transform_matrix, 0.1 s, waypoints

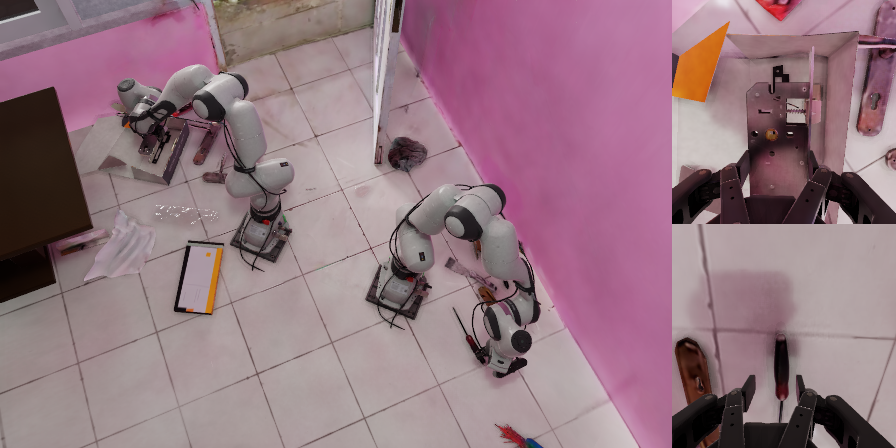R -190 -680 85, 12 13 -98, -75 66 0, 52. L 110 896 132, 1 0 -100, 18 -98 0, 67. Camera -909 -379 2214, 41 17 -90, 39 -92 1
right matrix: -0.654 -0.747 0.119 -0.190 -0.735 0.665 0.133 -0.680 -0.179 -0.001 -0.984 0.085; gripper: 0.052
left matrix: 0.983 0.185 0.010 0.110 0.185 -0.983 -0.003 0.896 0.009 0.005 -1.000 0.132; gripper: 0.067

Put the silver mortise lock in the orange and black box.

right matrix: -0.647 -0.754 0.110 -0.193 -0.744 0.657 0.126 -0.676 -0.167 0.000 -0.986 0.064
left matrix: 0.984 0.181 -0.002 0.113 0.181 -0.984 0.001 0.907 -0.002 -0.001 -1.000 0.098; gripper: 0.028
